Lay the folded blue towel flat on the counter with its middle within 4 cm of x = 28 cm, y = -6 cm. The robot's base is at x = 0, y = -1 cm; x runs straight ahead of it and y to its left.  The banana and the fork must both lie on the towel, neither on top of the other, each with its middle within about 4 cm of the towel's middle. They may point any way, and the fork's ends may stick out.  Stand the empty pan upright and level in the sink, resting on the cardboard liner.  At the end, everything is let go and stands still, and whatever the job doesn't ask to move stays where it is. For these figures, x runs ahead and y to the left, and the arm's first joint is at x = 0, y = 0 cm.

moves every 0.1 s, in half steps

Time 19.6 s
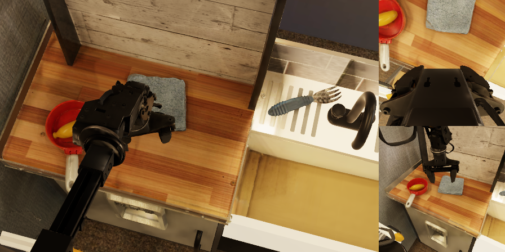C569 R484686316505600508402506482049

R483508510500520500500
R467520517500540502500
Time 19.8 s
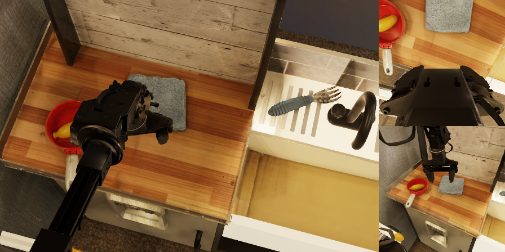C569 R482687316505600507400505493049

R440532527497560503494
R424542533497580505494
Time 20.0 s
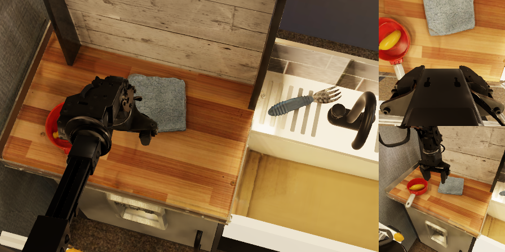C569 R475690319505600505402504521046

R410544538496582507493
R409544537496584507500
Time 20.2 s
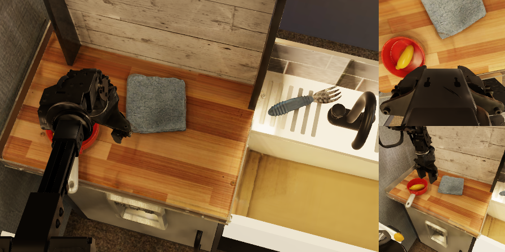C569 R467694323505600503415503552041

R409550535496584507494
R409554535496584507500
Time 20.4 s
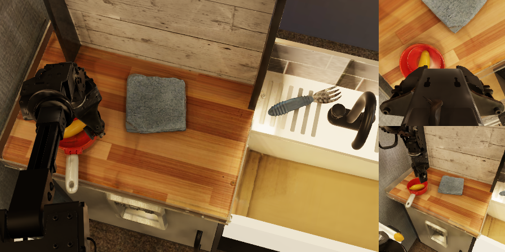C569 R458698327503600501436501577038

R434552525494572507500
R459548515497558505500
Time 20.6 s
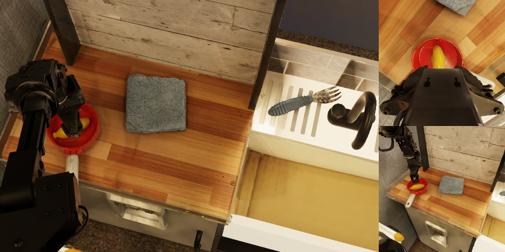C569 R452703329502600499456501590037

R485530504497532503500
R498512501498508501500
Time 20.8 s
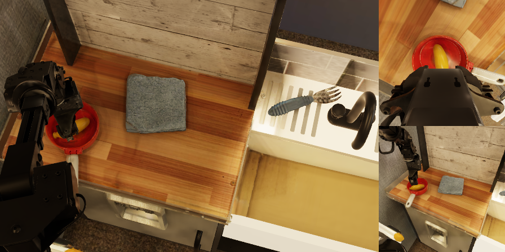C569 R451705329501600499464502593037

hold
hold
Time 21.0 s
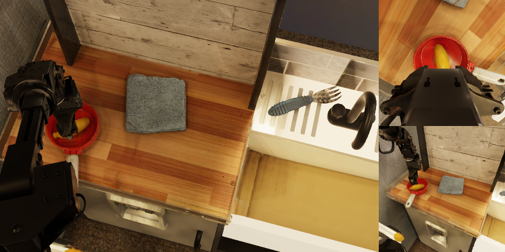C569 R451705329501600499464502593037

R502504499
R502504499
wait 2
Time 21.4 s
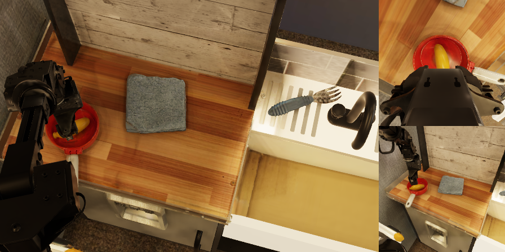C569 R450705329501600498465502594037

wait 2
R505524497498498500500
R512550495496496499500
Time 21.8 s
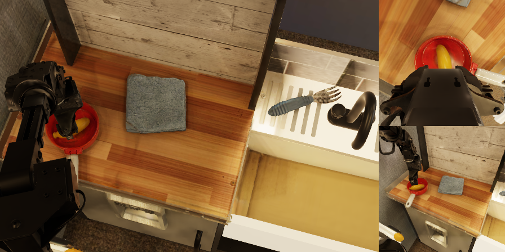C569 R450708331501600500464500593037

R508552492
R506546491
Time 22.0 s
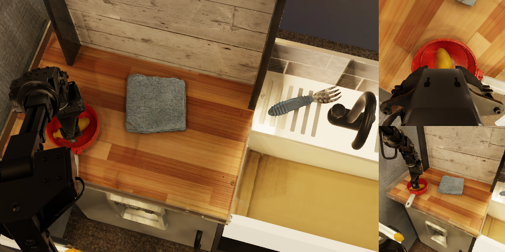C569 R450712331501600499463501593037

R505530495
R503518495
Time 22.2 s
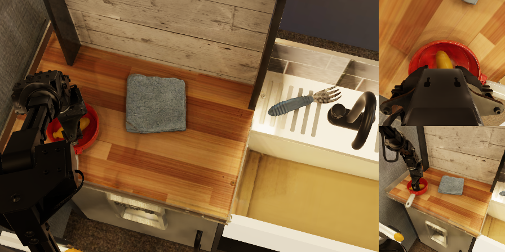C569 R450715330501600499463501593037

R505508495498500500464
R505504495498500500464
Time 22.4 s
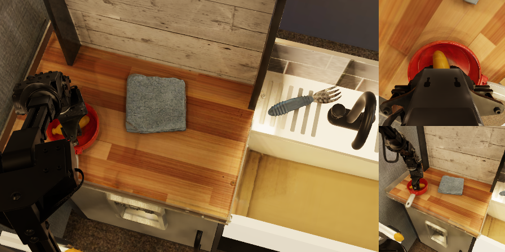C569 R450715330501600499462501593022

R503502497500500500479
R503502495500500500479
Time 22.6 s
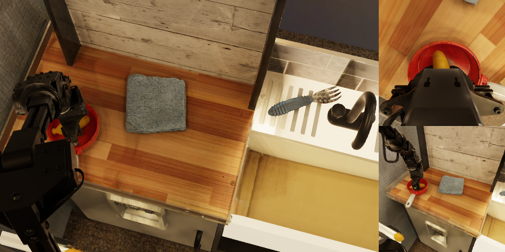C569 R451715330501600499462501593022

R503504495498500500479
R503472503500502500490
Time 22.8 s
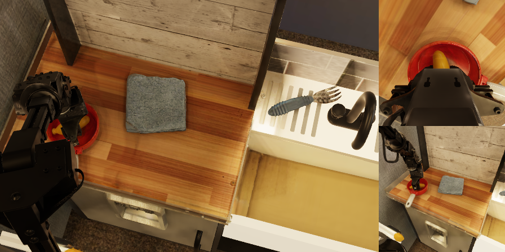C569 R451715330501600499462502593022

R502442509504500499490
R502432509
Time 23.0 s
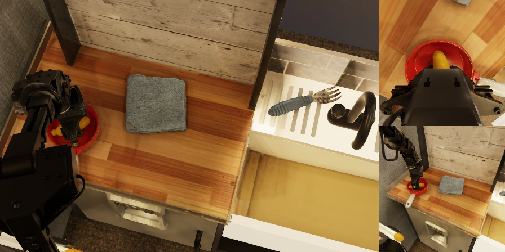C569 R451711329501600496463504593022

R500430508
R500456508
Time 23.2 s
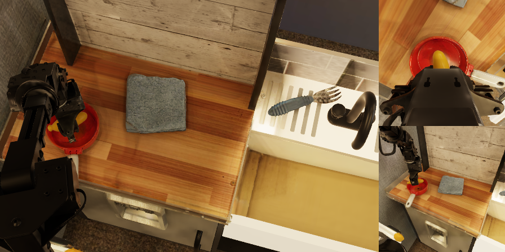C569 R451706329501600497463503593022

R500478508
R501490506
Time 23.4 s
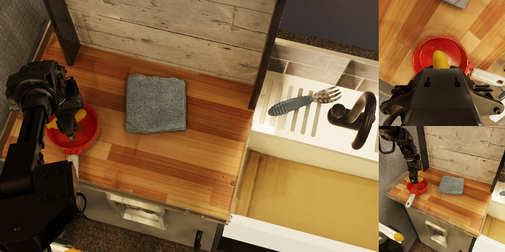C569 R451705329501600498463502593022

R501490504
R501492504
R501490504
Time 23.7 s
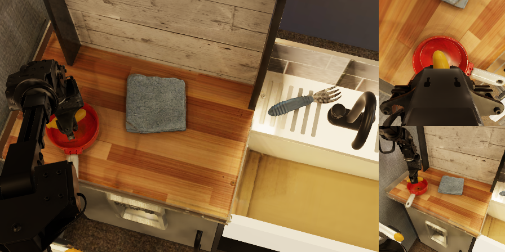C569 R451705329501600498463502593022

R501494504
R500496502
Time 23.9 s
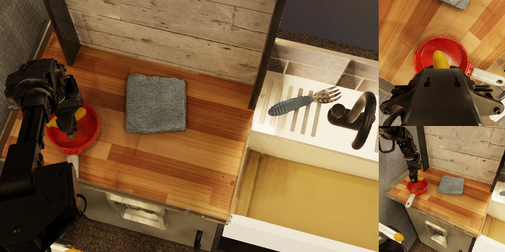C569 R451705330501600498462502593022

hold
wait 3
R521502505500506500490
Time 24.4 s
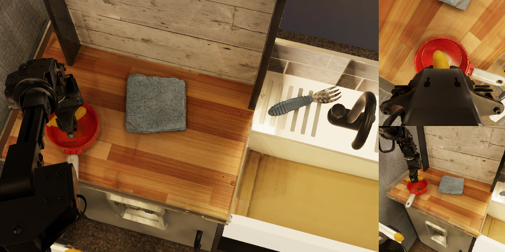C569 R451704330501600499462502593022

R544506507498510500490
R585508513498524500490
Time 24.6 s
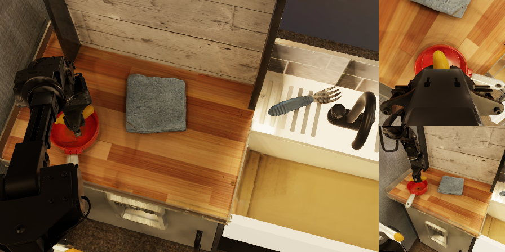C569 R456704331501600499468501595022

R619514517496534501490
R637512519496538501490
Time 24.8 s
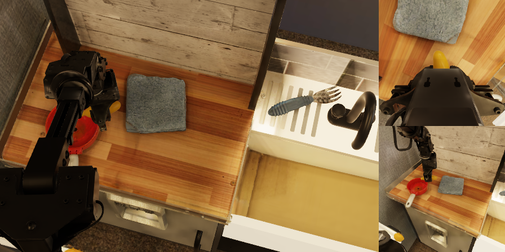C569 R468704334501600499479501598022

R640514518496538501490
R601528515500530500490
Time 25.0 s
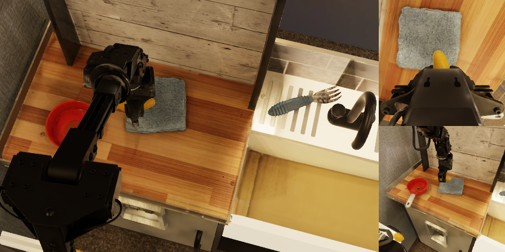C569 R481705336500600499491501600022

R566544510502520500490
R528552496498510501490
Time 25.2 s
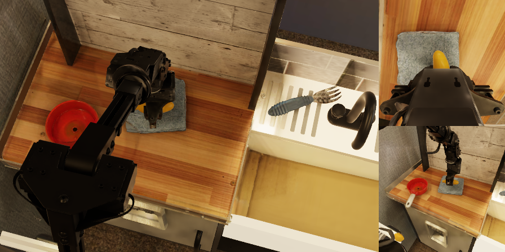C569 R486709336500600498497502600022

R505552489495504503490
R498536489
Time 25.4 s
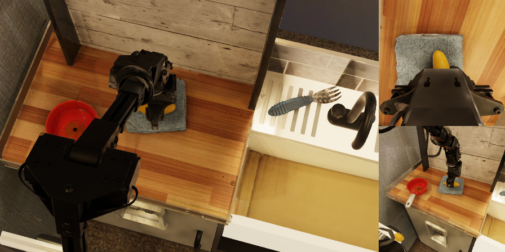C569 R486712337501600499497501600022

R499524494
R499516494498500501514
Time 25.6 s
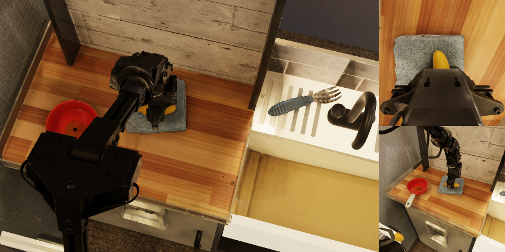C569 R486713337501600499497501600022

R498512493498500501512
R499508494498500501509
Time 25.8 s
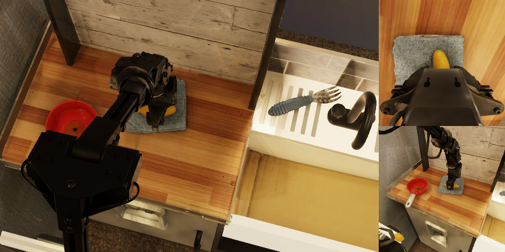C569 R486713337501600499497501600033

R499510494
R499510494
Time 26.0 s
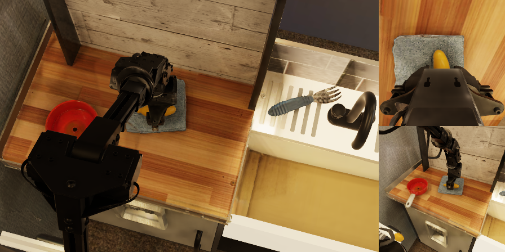C569 R486713337501600499497501600033

R499508494
R499508496
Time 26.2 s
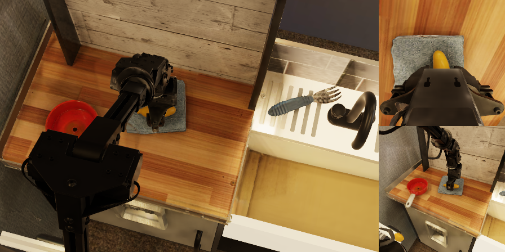C569 R486714337500600498496502600033

R500506498
hold
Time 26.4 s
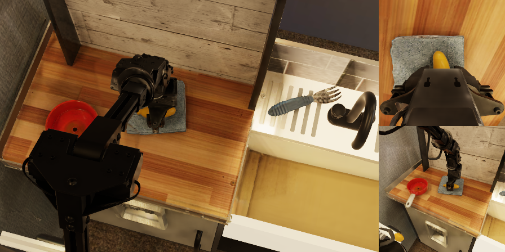C569 R486714336500600498496502600033

hold
hold
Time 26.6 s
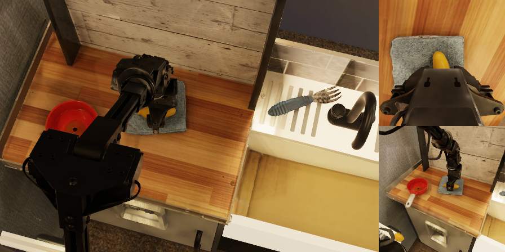C569 R486715336500600498496502600033

hold
hold
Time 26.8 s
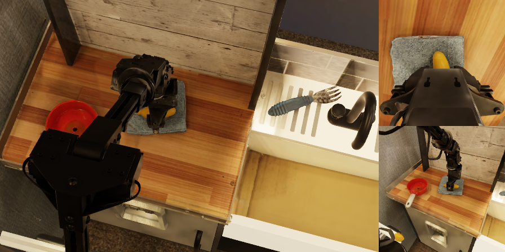C569 R486715336500600498496502600033

hold
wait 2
R498510500
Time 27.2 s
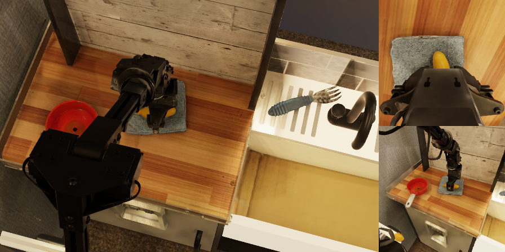C569 R486715336500600498496502600033

R499520498
R510510486502500500500
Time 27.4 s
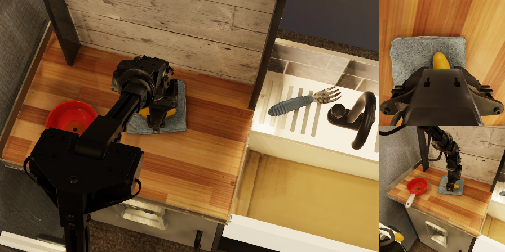C569 R486716337500600500496500600033

R519498474504500499500
R534498446
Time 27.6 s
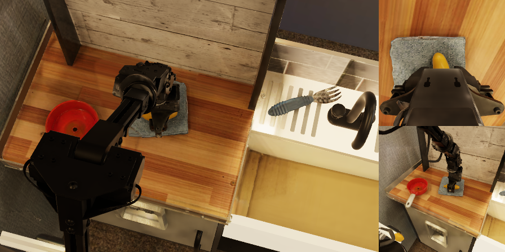C569 R488716334501600502495498600033

R547500425
R551500420
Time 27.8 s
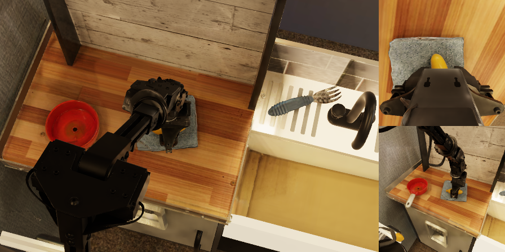C569 R493716327501600502495498600033

R548500421
R536500439
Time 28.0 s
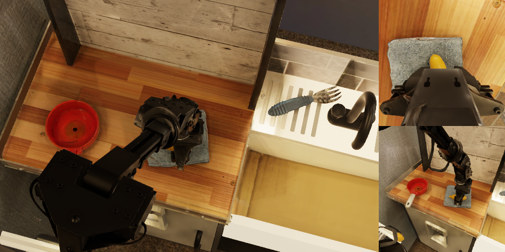C569 R497716320501600502496499600033

R527500455
R514500477
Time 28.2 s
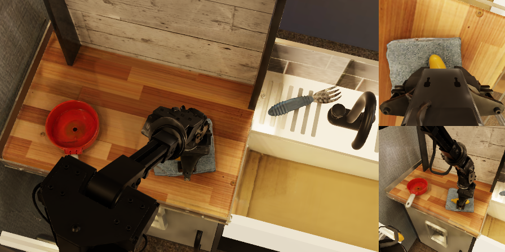C569 R499716317500600501497499600033

R505502487
R501502494
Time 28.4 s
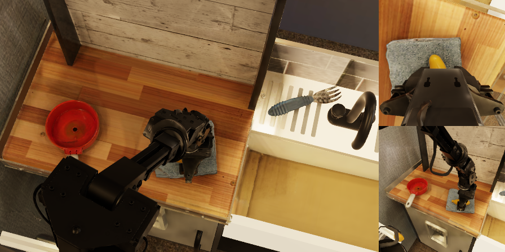C569 R500716317500600501497499600033

R501500496
R501500494
R501500496
R501500496
hold
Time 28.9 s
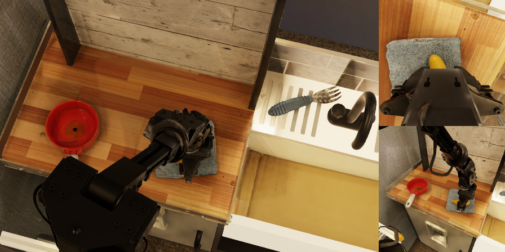C569 R500716316501600501497499600033

R501478504
R504458509502502500500
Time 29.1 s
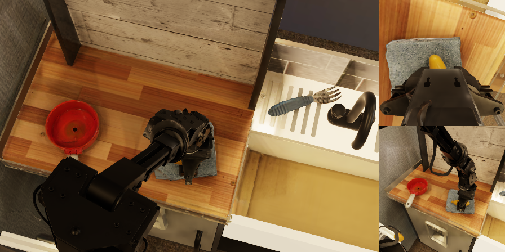C569 R499715315499600499497501600033

R499434512504474499500
R494414515505444497500
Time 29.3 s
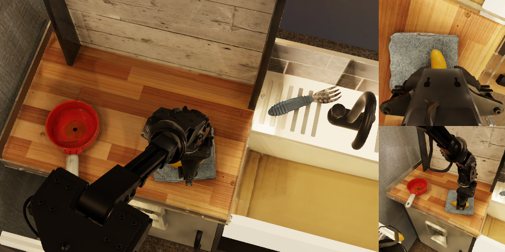C569 R499709314498600497484503599033

R459434508505430497500
R426460498502426499500
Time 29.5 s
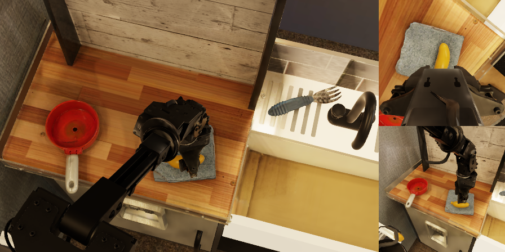C569 R496703315500600499461501592033

R393476501502416500500
R381486500502410500500
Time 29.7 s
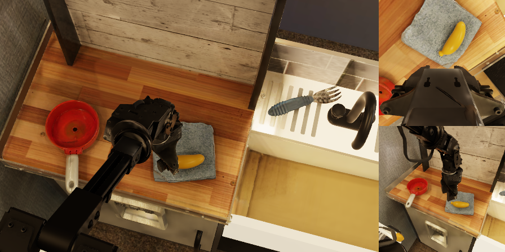C569 R485702314500600498435501576033

R374488500502408500500
R372488500502408500500
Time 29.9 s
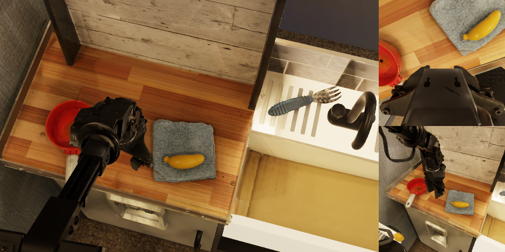C569 R474701314500600499415501552033

R374496500502412500500
R378504503501416502500
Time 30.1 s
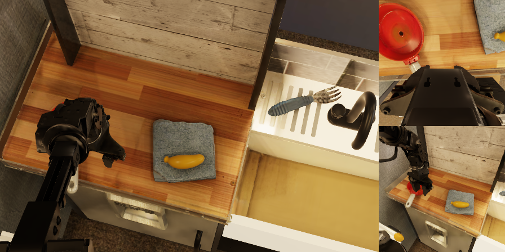C569 R463701313501600499403501524033

R412516499500430502500
R443526496500442500500
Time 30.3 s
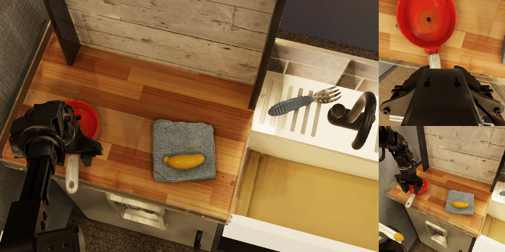C569 R455702313501600499400501500033

R471518499500470502500
R486506499500490502500
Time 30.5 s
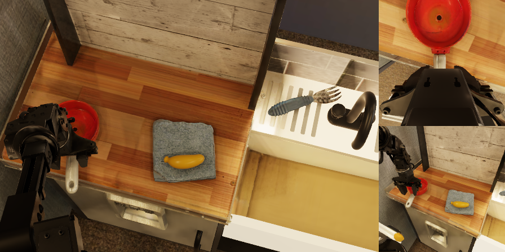C569 R454704312502600498400502492033

R491500502
R491498502
